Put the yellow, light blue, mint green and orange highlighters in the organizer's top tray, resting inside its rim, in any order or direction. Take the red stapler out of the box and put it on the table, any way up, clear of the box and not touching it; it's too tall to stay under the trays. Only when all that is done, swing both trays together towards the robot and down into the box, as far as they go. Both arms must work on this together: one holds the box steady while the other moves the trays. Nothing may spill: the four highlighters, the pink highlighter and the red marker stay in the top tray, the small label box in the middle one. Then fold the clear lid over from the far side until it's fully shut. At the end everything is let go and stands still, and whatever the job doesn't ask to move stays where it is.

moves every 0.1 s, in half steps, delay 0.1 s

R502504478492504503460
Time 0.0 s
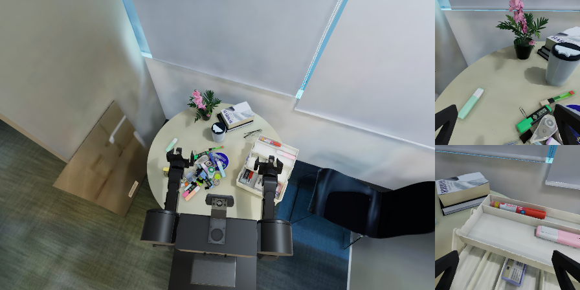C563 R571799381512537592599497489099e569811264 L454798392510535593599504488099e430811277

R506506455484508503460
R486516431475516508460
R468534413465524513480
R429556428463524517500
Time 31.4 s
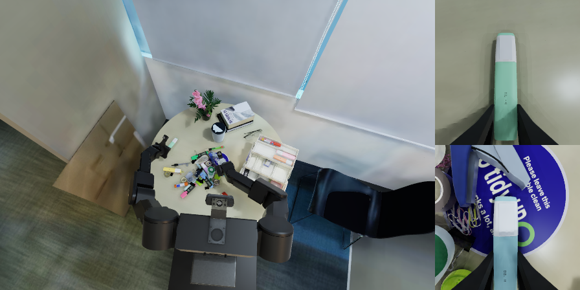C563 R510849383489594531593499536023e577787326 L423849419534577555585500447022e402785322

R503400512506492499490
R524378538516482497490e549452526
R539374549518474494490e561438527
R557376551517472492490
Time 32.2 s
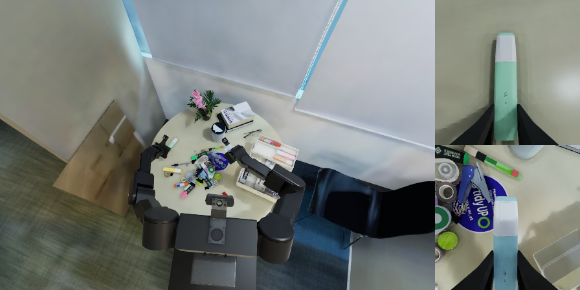C563 R523814393488593534578488561022e595766333 L423849419534577555585500447022e402785322

R600410541517468488490
R621434533517472486490
R629452528517474488490
R635468524513476489490
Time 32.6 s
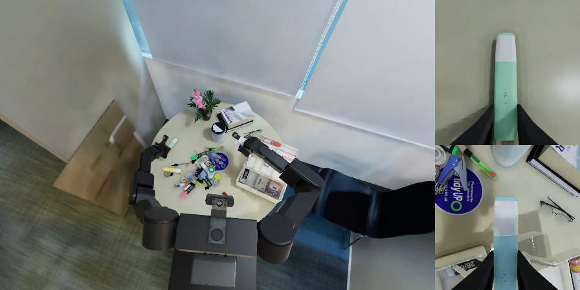C563 R540801398483590540559476577022e609752330 L423849419534577555585500447022e402785322

R643474525511478487490
R629492524511482487490
R616512522509488487490
R573532509503496492490
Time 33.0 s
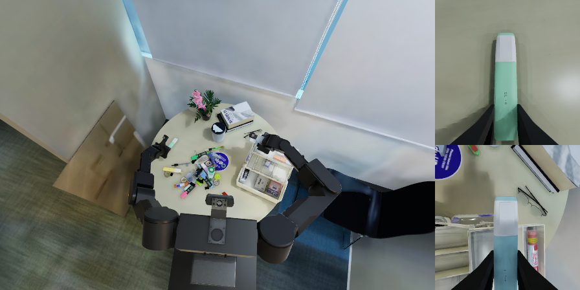C563 R563799402480588544542467585022e620743322 L423849419534577555585500447022e402785322

R545532508501502494490
R516516503
R510512497
R504504496
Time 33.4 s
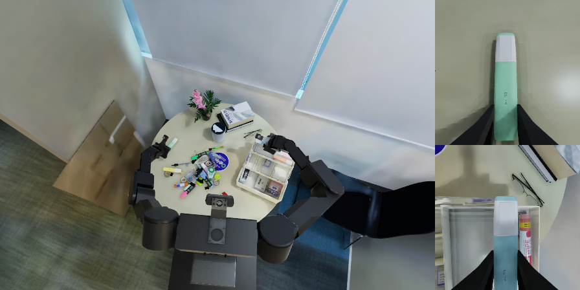C563 R570803404482588545541465584022e621742320 L423849419534577555585500447022e402785322

hold
hold
hold
hold
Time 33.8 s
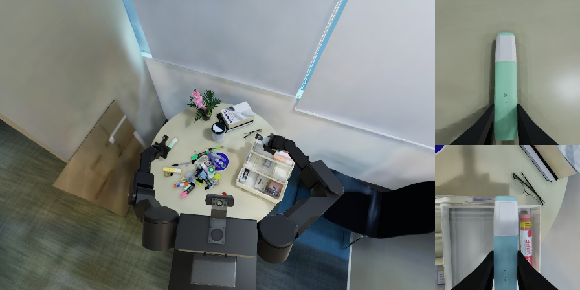C563 R571803404483588545541465584022e621742320 L423849419534577555585500447022e402785322

hold
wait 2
R510510499
R516522499
R518532494 L500476500
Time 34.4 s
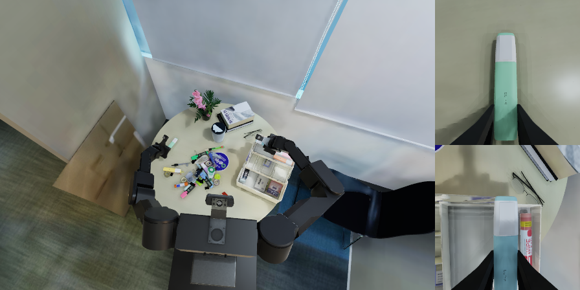C563 R571804404482587546540464584022e621742320 L423849419534577555585500447022e402785322

R524538494 L500454500
R518526496 L514418503508504499490
R512512499 L530400499512510499490
R506504499 L563408486516522503490
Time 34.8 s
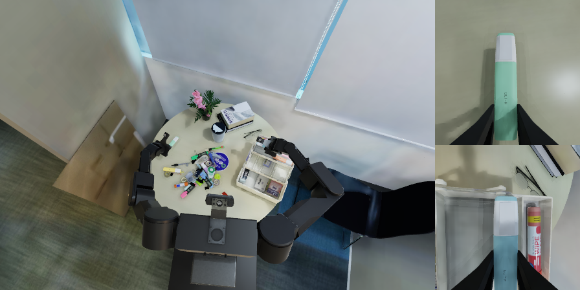C563 R573809403482588545540465585022e621743320 L427841419534578552584499446022e401786320

R506502499 L595418479520532504490
R506502499 L622430471520538502490
R504502500 L631438466518540502490
R504502500500500500514 L641440465518542500490
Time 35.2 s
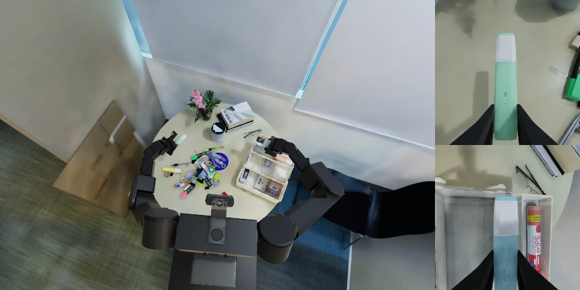C563 R573809403483588545540465585022e622743319 L442827415542575552572508431022e402788317

R502502500500500500509 L639440463518540500490
R502502502500500500508 L633440464518538502490
L633436466520540502490
R502480496 L636432468520540502490
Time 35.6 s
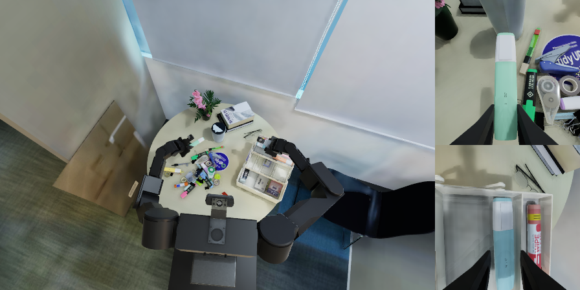C563 R574809403483588545540465585031e622743319 L467819408554571546552515416022e407790319

R501458490 L632426474520540502490
R493444472506498501509 L633416480522540500490
R476436462512496503509 L631420478522538502490
R447460424518490504505 L633432478522538502490
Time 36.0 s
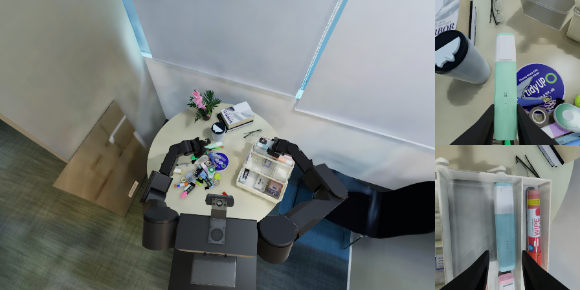C563 R577805399486588545541464583037e625742315 L491809401563569536527524407022e415790326

R430492396522486504500 L637438482520540502490
R417522363520482502500 L640448491518540502490
R413520361520484502500e521540426 L637462504518538502490
R411512363522482504500e514540432 L633478506514536503490
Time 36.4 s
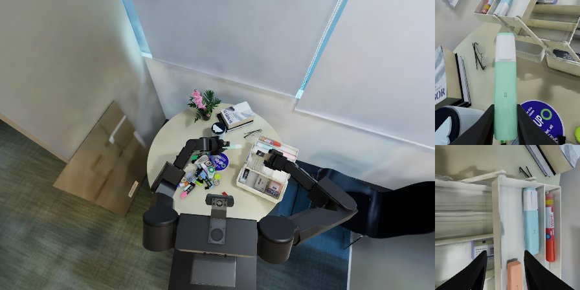C563 R570805382486579559539449577039e631744302 L518800398570566526500537407022e429785338

R414510367523484506500 L633484506514534505490
R422524375520486504500 L633482506514536505490
R421546377516488503500 L635480506512536505490
R426572394510490503500 L619498509512530505490
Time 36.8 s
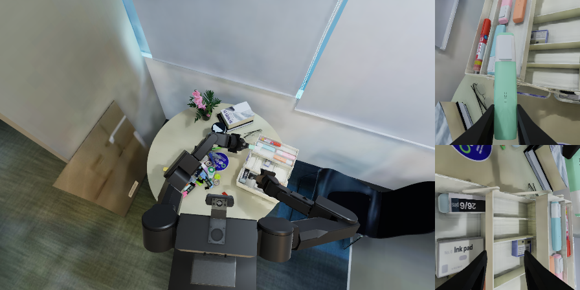C563 R559809360484566573533434567039e632753291 L545797398575565514476546415022e447774351

R430582420508492503500 L605518509511526505490
R442570455506494503500 L559542505503512508490
R463564473500498502500e471560487 L523550508501500508490
R485530493e485532489 L505530506
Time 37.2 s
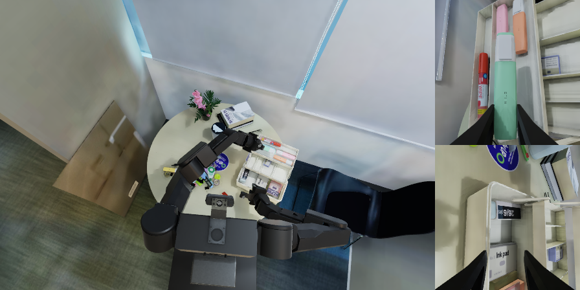C563 R549822346481561577529429564039e628765286 L564801398575566506463550422022e464761358

R488510501 L494516503
R487494509
R487494509 Le494492505
R487494507 Le496492504
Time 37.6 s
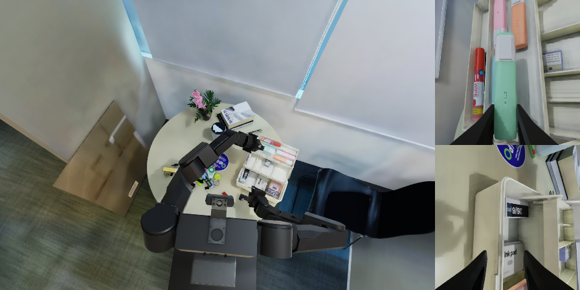C563 R549826344482562577529429564039e627768285 L564804399574567507463550422022e465761358

R487494507 L496496500
R488496505 L495492509
R492498505 L495492509
R496498502 L499492506
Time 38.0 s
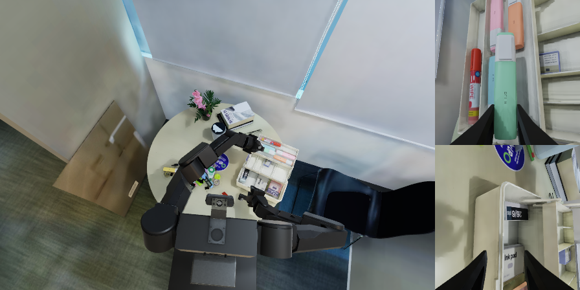C563 R548825345481561577530429564039e626768285 L564805398574567507462549422022e465761358

L500492502
L502494500
hold
hold
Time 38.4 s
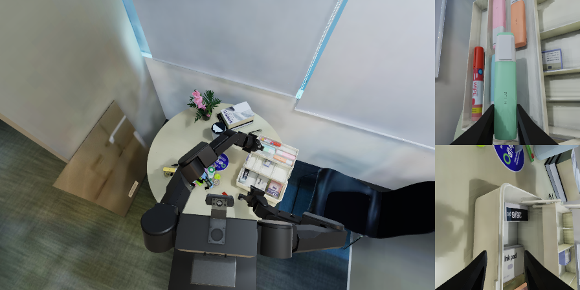C563 R548825345481561577530429564039e626769285 L563804399574567507463550422022e465760358

R498514502 L500506502494500503490
R496530504 L501512506488500505490
R496546504500502498500 L501516510488498505490
R496550504 L507518505488498505490
R500536498498502498487 L509516493490500503490
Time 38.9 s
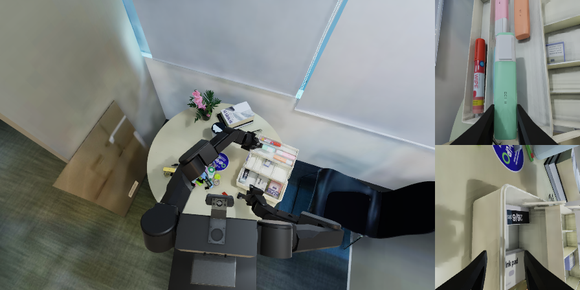C563 R547829348481559578531428562039e624771286 L562805402573568505462546420022e466757359

R506520495498502498487 L508510495
R506508497498500498480 L506504495e508486503
R506506499498500498488 L508504495e508486503
R506504499498500500493 L498506502
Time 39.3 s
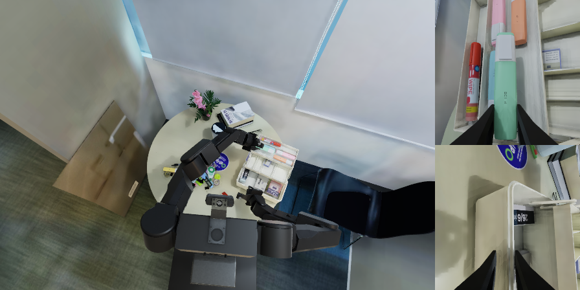C563 R547832349482559578531428562016e623773286 L563806400573568502462543418022e468756360

R506506495 L500506502
R505508493 L502504498498500500514
R505508493 L502502498498500500510
R505508493 L504500496500500500508
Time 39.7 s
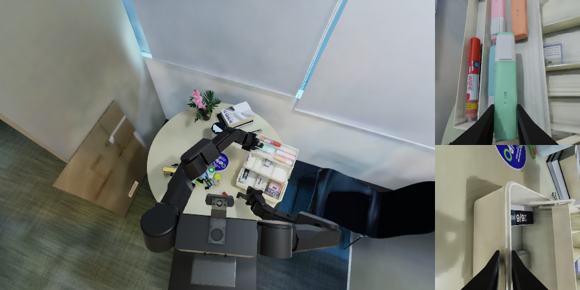C563 R547832349482559578532428562012e623773286 L562807401572569503462543418027e468755360

R505506493 L504500498
R506506495 L497478494
R504506496 L487458493
R502506496 L463446495500500498500
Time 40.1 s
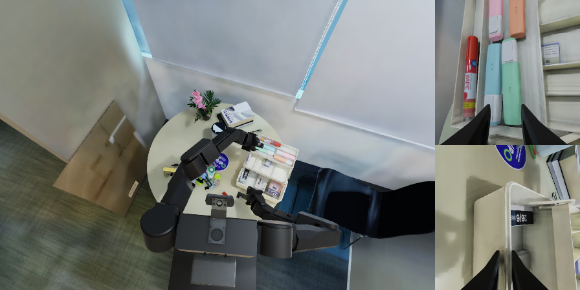C563 R547832349482559578532428562012e623773286 L562806400571571502461541418031e467755360

R502506496 L432452502500496500500e420514505
R502504496 L392484500496490502500
R502504498 L369510490495490507500
R502504498 L363526472490490505500
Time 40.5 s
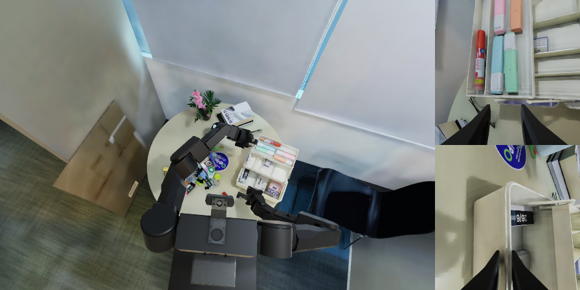C563 R547832349482559578532428562013e623773286 L548797400569573504463539416031e453757360

R502504498 L365532468491490507500
R502502498 L367520470492490505500
R502502498 L365518474493488507500
L361528474491488509500
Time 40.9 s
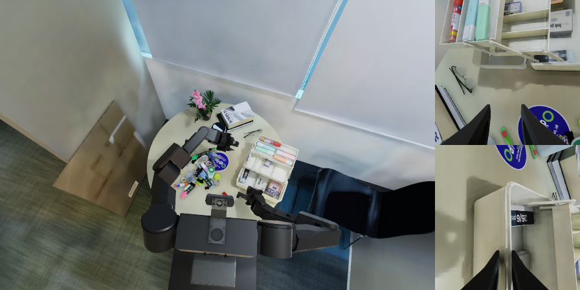C563 R547832349482560578532428562013e623773287 L522800396565576504468531410031e431766354

L359536475491488509500
L361540474491488509500
L361542472491488509500
L363544472491488509500
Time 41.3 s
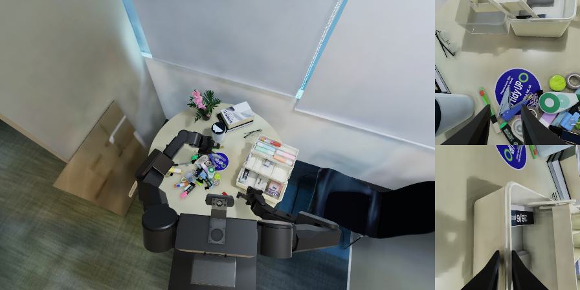C563 R547832349482560578532428562013e623773287 L496805393560580504475524406031e411768345

L363544472489488511500
L361546472489488511500
L361544474489486509500
L357548475489486513500
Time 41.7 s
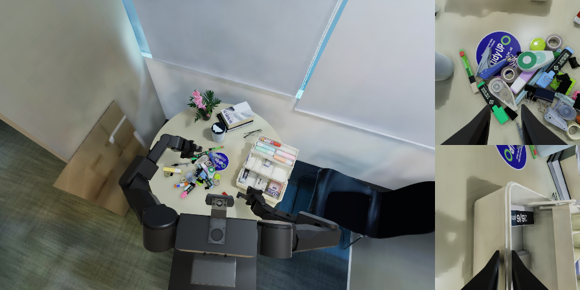C563 R547832349482560578532428562013e623773287 L471812389556583503480516403031e396765336

L355550473489486513500
L355550477489484513500e437464451
L351552475487482513500e444458457
L345552472486484517500
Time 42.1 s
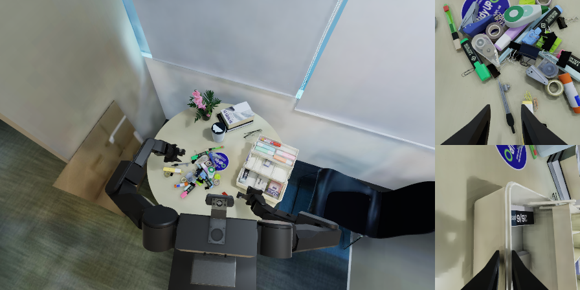C563 R547832349482560578532428562013e623773287 L446819386551586502487511401031e385761327

L353546475487484513500
L373562473487486511500
L389570472487486511500e483478489
L440568475491490507500e496488500
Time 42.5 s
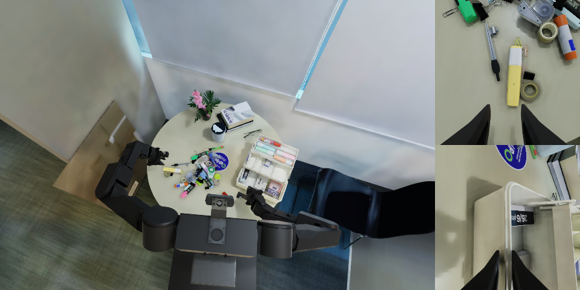C563 R547832349482560578532428562013e623773287 L422827384546589502495504400031e379756322

L474562478493496509500
L495530492
L495518490
L497512492
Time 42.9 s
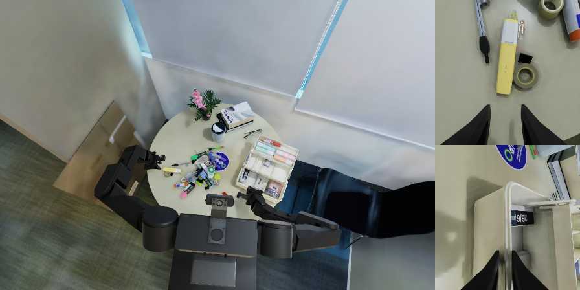C563 R547832349482560578532428562013e623773287 L417835382543590500498501400031e378755323

L493512493
L495512490
L495512490
L497508494
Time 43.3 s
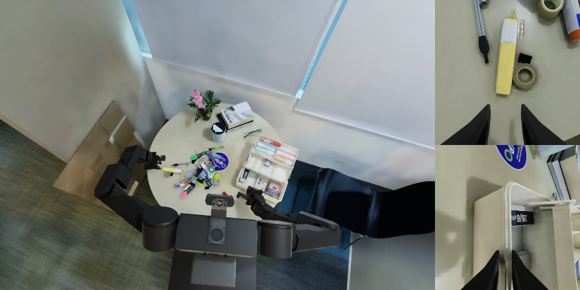C563 R547832349482560578532428562013e623773287 L417836382543590500498501400031e379755323

L497506494
L499506494
L500504496
L500504496
L500504496
L498502496
hold
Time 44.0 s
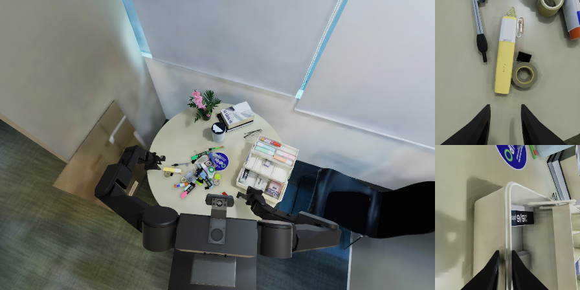C563 R547832349482560578532428562013e623773287 L416836381542591500498501400031e379755323

hold
hold
L502510504500504500500
L507522507500508500500
L513528513500510500500
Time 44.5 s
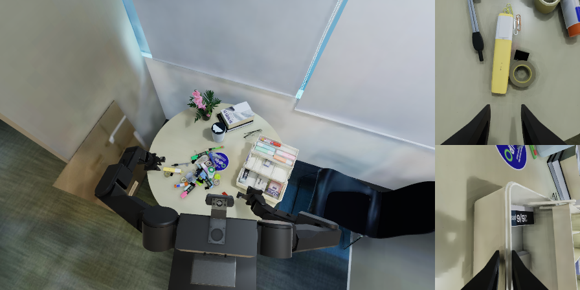C563 R547832349482560578532428562013e623773287 L416839380542591498496499400031e379756323

L516524521502510500500
L513512529504508500500
L507510530504506500500
L504502524
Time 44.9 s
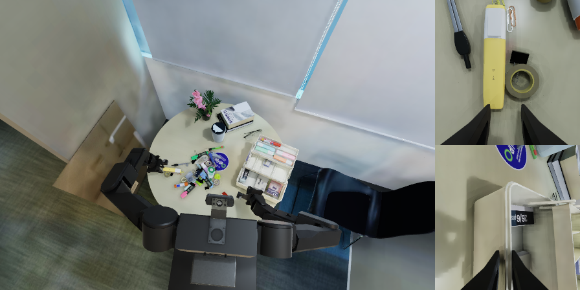C563 R547832349482560578532428562013e623773287 L418846380542590494489498401031e383758328

L502494518
L501492512
L501492512
L501492512
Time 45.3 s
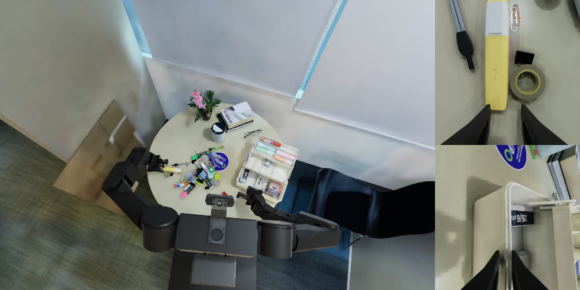C563 R547832349482560578532428562013e623773287 L419847381543590494488499401031e385758329

L501492512
L505500512
L511508509
L511512505
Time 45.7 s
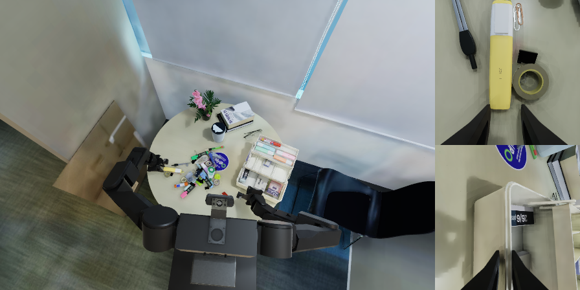C563 R547832349482560578532428562013e623773287 L419847382542590494488499401031e385758330

L508514501
L502512498
L502510496
L502506496
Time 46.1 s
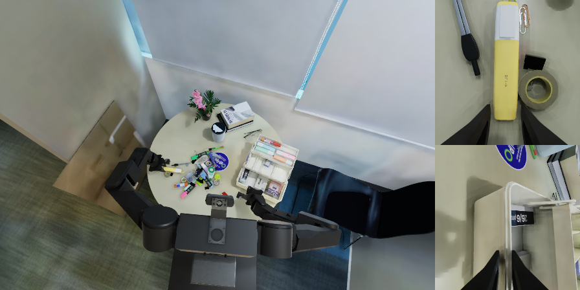C563 R547832349482560578532428562013e623773287 L420849383542591495488500401031e387759331

L500504496
L500504498
L500504496
L500504496500502500491
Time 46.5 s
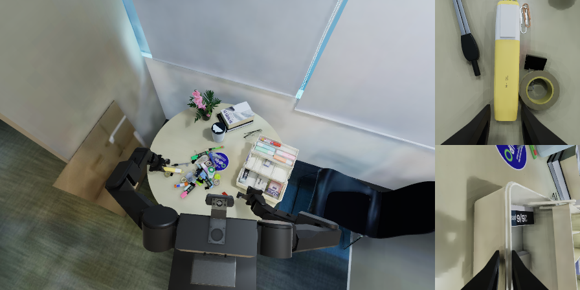C563 R547832349482560578532428562013e623773287 L420849383542591495488500401031e387759331

L502502498500502500491
L500502500500500502473
L502502498500500500477
L502478500500500500479
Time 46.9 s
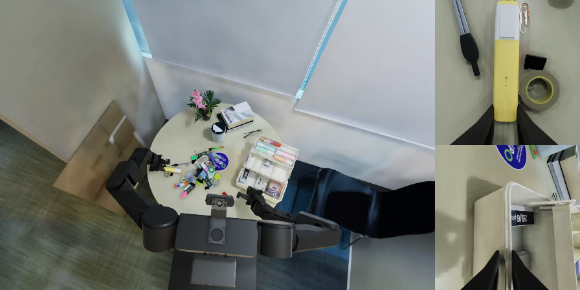C563 R547832349482560578532428562013e623773287 L420850383542591495488500401022e387759331

L500454500500500500479
L512424503502502498479
L519404508506502497490
L560410517512506495490
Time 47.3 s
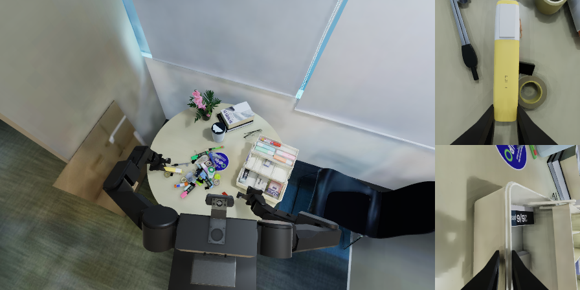C563 R547832349482560578532428562013e623773287 L422842382540591493488497401022e385758330

L602422521515508493490e500496502
L626432517515512491490e513502515
L627444507512516497490
L634432518513514491490
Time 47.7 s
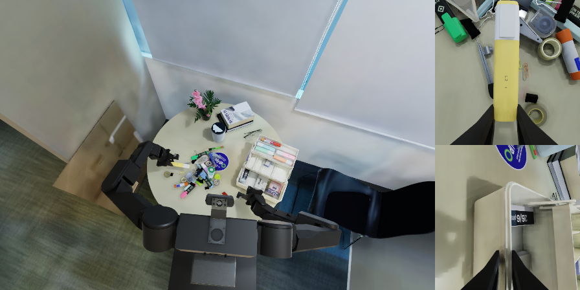C563 R547832349482560578532428562013e623773287 L438830384541591497485504401022e384757329

L633428522517514492490
L631424522515512493490
L628428517513514493490
L630432514513514493490
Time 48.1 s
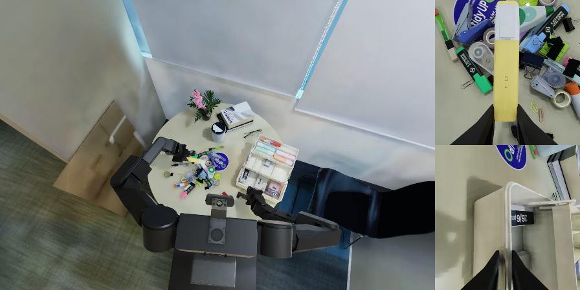C563 R547832349482560578532428562013e623773287 L462819388543590502480512403022e392760336

L630432512513514493490
L629432510513514493490
L629432510513512493490
L631438510513512493490
